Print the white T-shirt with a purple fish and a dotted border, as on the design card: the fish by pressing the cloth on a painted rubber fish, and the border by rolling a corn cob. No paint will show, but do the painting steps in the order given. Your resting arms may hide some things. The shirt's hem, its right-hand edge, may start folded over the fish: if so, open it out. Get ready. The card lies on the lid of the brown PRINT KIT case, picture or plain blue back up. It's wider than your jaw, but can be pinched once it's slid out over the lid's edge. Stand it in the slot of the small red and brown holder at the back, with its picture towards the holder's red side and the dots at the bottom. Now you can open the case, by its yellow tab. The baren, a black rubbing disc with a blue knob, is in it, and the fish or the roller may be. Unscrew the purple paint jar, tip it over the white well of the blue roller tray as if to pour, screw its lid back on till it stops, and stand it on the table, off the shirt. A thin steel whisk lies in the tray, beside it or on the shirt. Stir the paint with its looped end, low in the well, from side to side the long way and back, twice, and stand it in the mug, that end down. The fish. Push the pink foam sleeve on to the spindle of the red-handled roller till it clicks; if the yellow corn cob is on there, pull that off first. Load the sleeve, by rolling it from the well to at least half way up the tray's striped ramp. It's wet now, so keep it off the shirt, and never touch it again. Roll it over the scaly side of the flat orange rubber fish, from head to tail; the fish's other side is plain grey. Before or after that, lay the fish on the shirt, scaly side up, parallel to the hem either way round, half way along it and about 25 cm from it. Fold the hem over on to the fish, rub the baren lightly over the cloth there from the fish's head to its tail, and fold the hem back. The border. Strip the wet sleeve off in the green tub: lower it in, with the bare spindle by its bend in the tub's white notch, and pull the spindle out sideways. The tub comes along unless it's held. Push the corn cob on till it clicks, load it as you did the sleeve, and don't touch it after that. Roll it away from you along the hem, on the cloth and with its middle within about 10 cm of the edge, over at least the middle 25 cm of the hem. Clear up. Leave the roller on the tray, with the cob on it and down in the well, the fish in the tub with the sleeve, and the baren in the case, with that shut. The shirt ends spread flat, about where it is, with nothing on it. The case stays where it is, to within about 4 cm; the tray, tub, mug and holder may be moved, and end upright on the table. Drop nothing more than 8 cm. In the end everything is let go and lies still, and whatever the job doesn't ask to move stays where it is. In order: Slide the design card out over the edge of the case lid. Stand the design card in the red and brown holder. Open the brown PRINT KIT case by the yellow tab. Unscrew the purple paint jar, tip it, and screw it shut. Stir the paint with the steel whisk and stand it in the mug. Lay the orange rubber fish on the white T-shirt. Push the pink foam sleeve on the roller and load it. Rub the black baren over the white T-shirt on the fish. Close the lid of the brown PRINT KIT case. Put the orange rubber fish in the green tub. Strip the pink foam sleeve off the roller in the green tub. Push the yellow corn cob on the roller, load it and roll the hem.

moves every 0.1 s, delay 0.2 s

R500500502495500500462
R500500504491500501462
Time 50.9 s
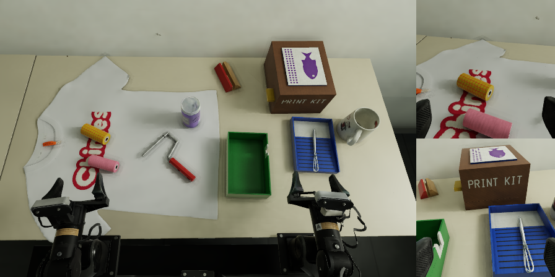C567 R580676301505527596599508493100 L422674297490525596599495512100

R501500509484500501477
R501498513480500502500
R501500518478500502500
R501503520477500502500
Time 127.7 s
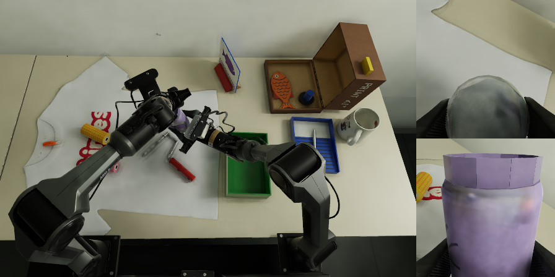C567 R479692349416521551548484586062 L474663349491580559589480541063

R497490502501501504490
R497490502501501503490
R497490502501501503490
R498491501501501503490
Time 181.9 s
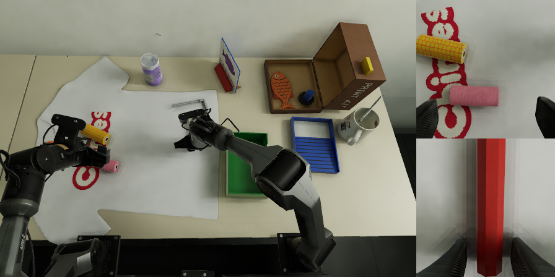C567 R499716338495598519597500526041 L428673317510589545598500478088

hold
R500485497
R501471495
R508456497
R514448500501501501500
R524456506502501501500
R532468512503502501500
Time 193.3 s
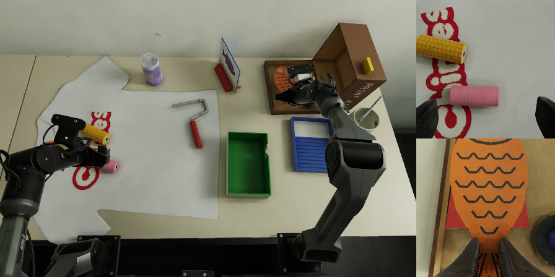C567 R581703382494587549599501511019 L428673317510589545598500478088

hold
hold
R496488498
R492476496
R480461489
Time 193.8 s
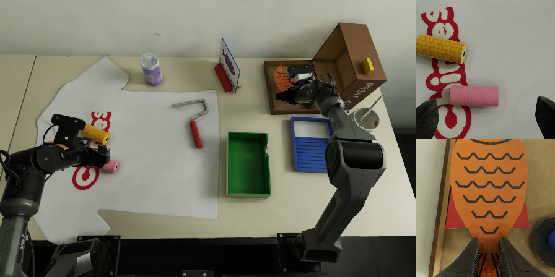C567 R581703382494587549599501510019 L428673317510589545598500478088

R468453483499500501490
R460450479
R458452477498501501490
R456456474
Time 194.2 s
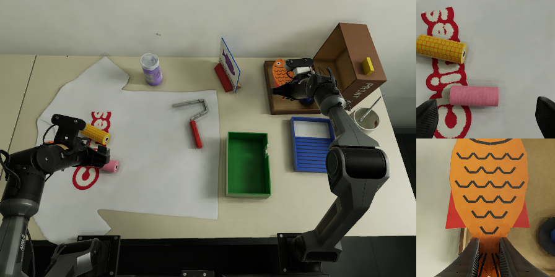C567 R572688379493586550600502510019 L428673317510589545598500478088

R455461473498502501490
R458470474
R462478477
R466484478
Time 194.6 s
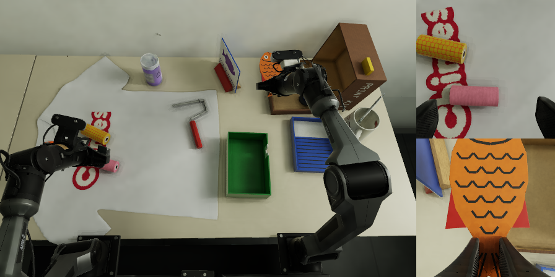C567 R556674372492586550600504509019 L428673317510589545598500478088

R480491485
R479493485498502499490
R474493484
R468492481
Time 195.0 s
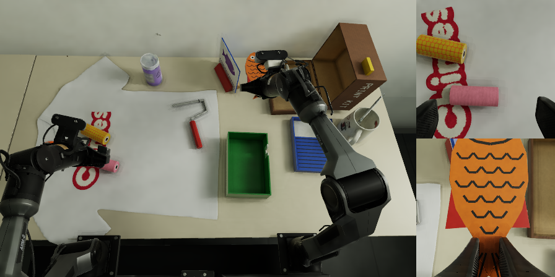C567 R546669366492586550600505508019 L428673317510589545598500478088

R477494485
R478496485499501500490
R475498484
R469498481
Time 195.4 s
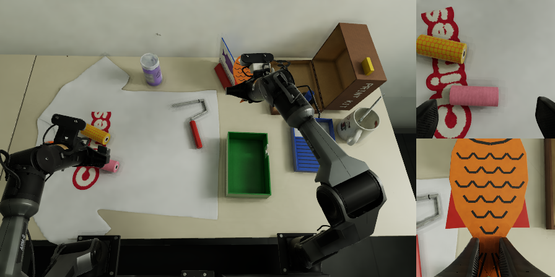C567 R535667361491587549600506508019 L428673317510589545598500478088

R477498485
R477499485500502499490
R475501485
R469502482499502498490
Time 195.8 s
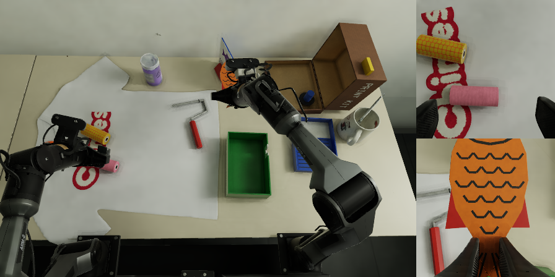C567 R525666356490586549599507507019 L428673317510589545598500478088

R478503487
R478505487498501497490
R476506486498502497490
R469506483499502498490
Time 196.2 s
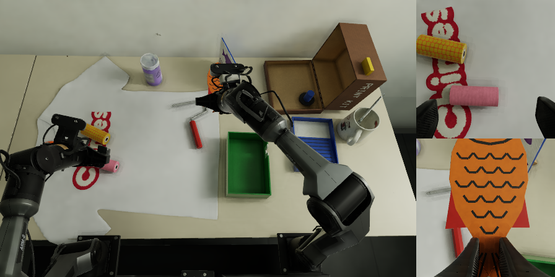C567 R515665351489586550599508506019 L428673317510589545598500478088

R478506487499502498490
R478508488499502497490
R475510487499502497490
R470511484499502497490
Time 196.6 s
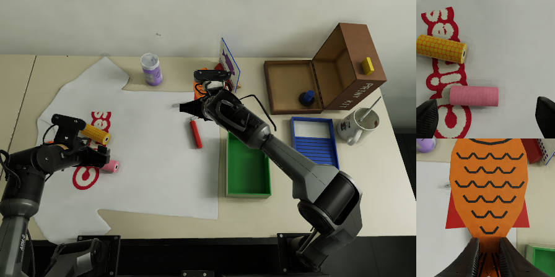C567 R504665346489586550599510505019 L428673317510589545598500478088

R478510487499501497490
R479513488499501497490
R477515488499502497490
R472518486499502497490
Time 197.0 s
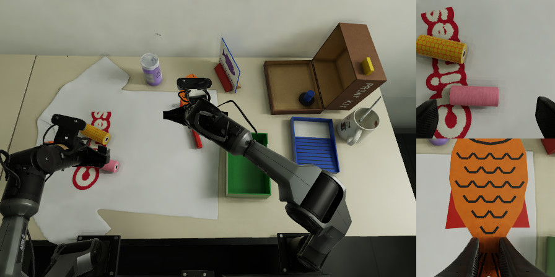C567 R494667341488586549599511505019 L428673317510589545598500478088

R480515488499502496490
R481518489500502496490
R479522489500502497490
R475526488500502497490
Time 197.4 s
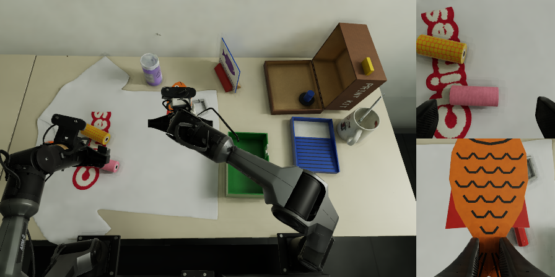C567 R484671336488586549599511504019 L428673317510589545598500478088

R482521491500501497490
R483524491500501497490
R482527492
R478532492
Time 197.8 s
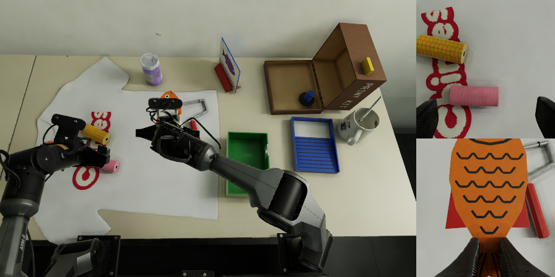C567 R477677332489587548599511503019 L428673317510589545598500478088

R484525494
R485527493501501498490
R483529494
R480534493502501499490
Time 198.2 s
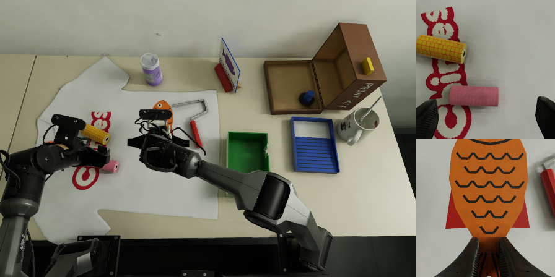C567 R470686329490587548599510502019 L428673317510589545598500478088

R486527494
R486528494501501499490
R485529495
R483532494
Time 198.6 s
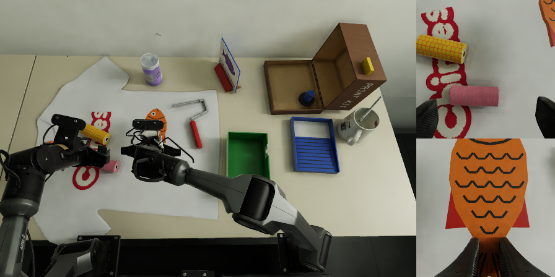C567 R464695326490587549599512500019 L428673317510589545598500478088

R488527495
R494525497
R497522500
R499521502
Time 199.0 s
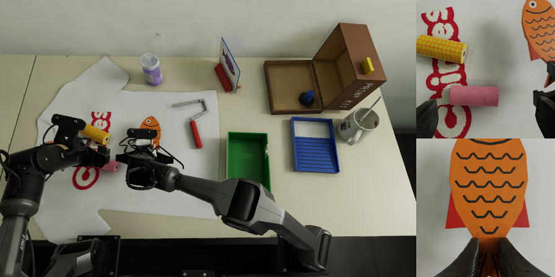C567 R458703323489587548599512500019 L428673317510589545598500478088

R500520501
R501517501
R503514501
R504514501501500497490
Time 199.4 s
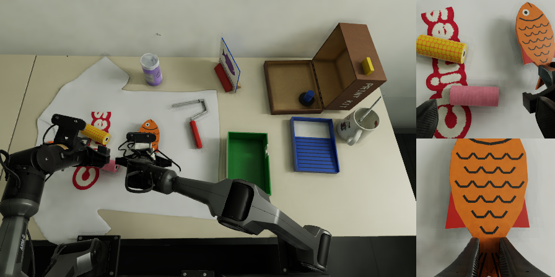C567 R457708323489587549599513499019 L428673317510589545598500478088

R505514501501500497490
R506516501501500496490
R507518501501499496490
R507515501501499495490
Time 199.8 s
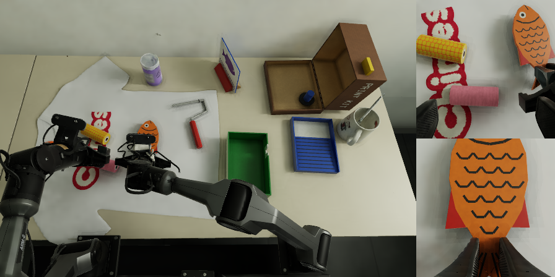C567 R456710323488586549599515499019 L428673317510589545598500478088

R507512501501499495490
R508509501501500496490
R507507501501500496490
R507506501501500496490
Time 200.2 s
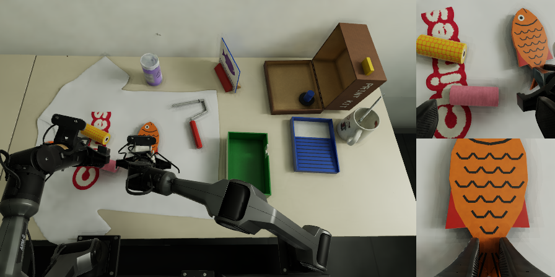C567 R456713323488586549599514499019 L428673317510589545598500478088

R507506501501500496490
R507506500500500496490
R506506500500500497490
R504504499
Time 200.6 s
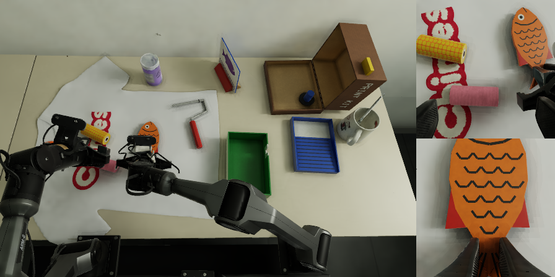C567 R456713324489586550599513500019 L428673317510589545598500478088

R502502500
hold
hold
R501500500500500500524 L500503500499495499472
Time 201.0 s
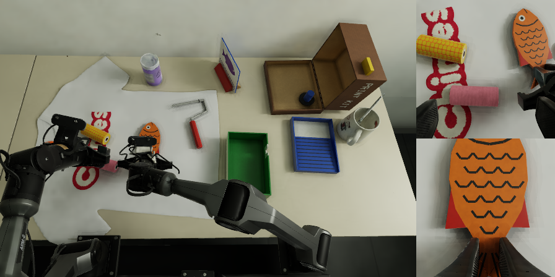C567 R457714324490586550599512500019 L428673317510589545598500478088

R501500500500500500524 L500505500499491499472
R502488495500500500516 L499509500498484499484
R502475489 L497513501497480499500
R511464491501499500500 L497514501498478499500
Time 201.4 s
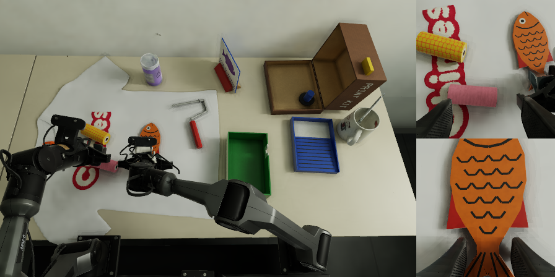C567 R458713323491586550599511500042 L428675317507589545599498489061

R518458495502498501500 L497514502498478499500
R518468499502497500500 L497512502498484500500
R522482510503496500500 L497511502498486500500
R528492520505494500500 L498511501498487500500
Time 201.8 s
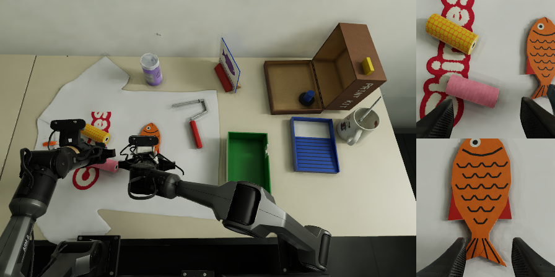C567 R462703321490585551599511502042 L427678317499590544599496511060

R533497528506493500500 L498512501497485499500
R522496523504495501500 L499510501498489500500
R521495522505495502500 L499510501498490500500
R523495523505494502500 L499510501498489500500
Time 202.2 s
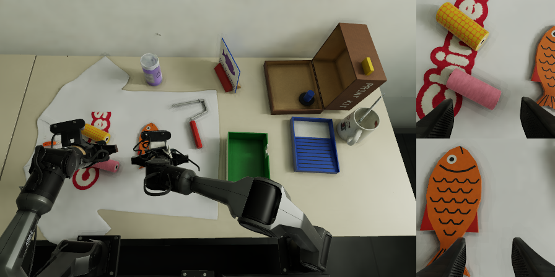C567 R472703327490583554599508507042 L427680317493591542597495525060

R529496526506493502500 L498512501498486500500
R521496522504495502500 L498509501498490500500
R521496522504495502500 L498509501498490500500
R523495523505494502500 L499510501498489500500
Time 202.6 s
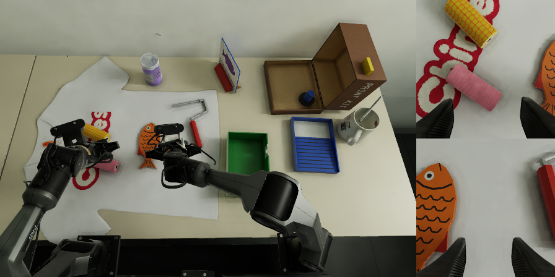C567 R481703334487581558599507513042 L426683317489591539592495538060

R529496526506493501500 L499511500497486500500
R522496521505495501500 L498509500498490501500
R522496521505495502500 L497509500497488501500
R523495521505495502500 L497510500497487501500
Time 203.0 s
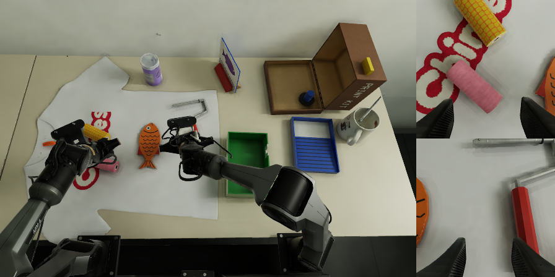C567 R490703341484578561598505519042 L426685318485592537587494550060

R523495521504494502500 L498510499497486500500
R516495516503497502500 L498510500497483500500
R506495508502498502500 L498512501497480500500
R500496502 L497513501497478500500
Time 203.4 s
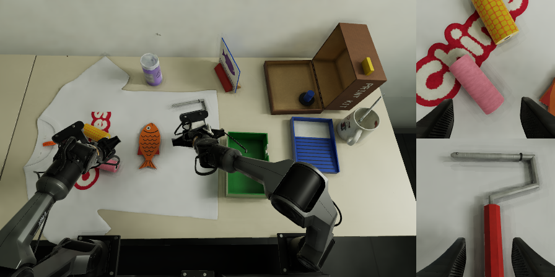C567 R497703347481575563597504524042 L426688317481593532578495562060

R497496500 L497514501497477500500
R497496500 L497513501497477500500
R498496500 L497513501496478500500
R498496500 L497509500497485501500
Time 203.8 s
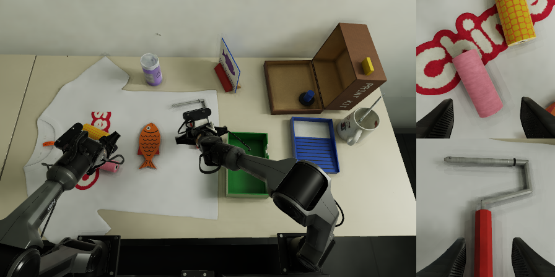C567 R498703348480575564597504525042 L425693318476594524560495580060

R499497500 L497508500497486501500
R500499500 L498507500497487501500
R500500499 L498508500497486501500
L498509500497485501500
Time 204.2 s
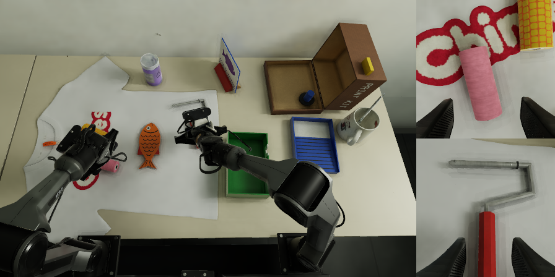C567 R497702348479574564596505526042 L425696318473595517544496589060

L498509499497485500500
L498508499497487500500
L498505498498492500500
L499503498498495501500
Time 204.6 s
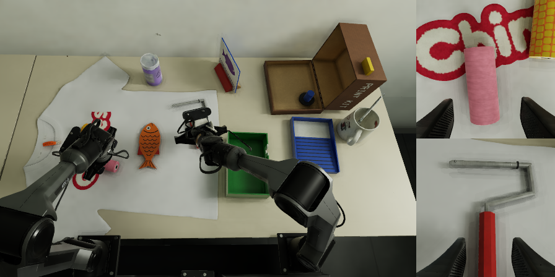C567 R497702348479574564596505526042 L424699319472595512531497595060

L499501498498497501500
L499501498
L498501498
L499501498
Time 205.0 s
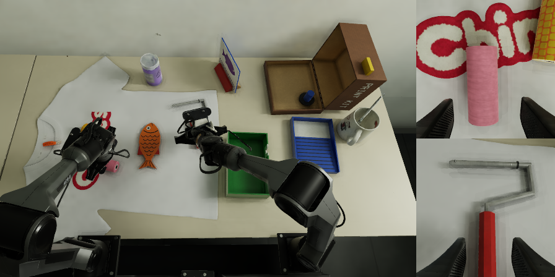C567 R497702348479574564596505526042 L425699319471595511528498596060

L499501498
hold
hold
hold
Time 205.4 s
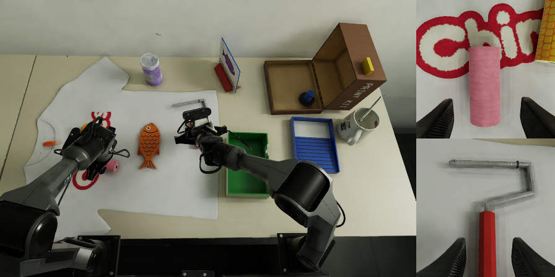C567 R497702348479574564596505526042 L424699318471595509527499596060

hold
R497511507
R495519512500499501500
R494520514
R493519515
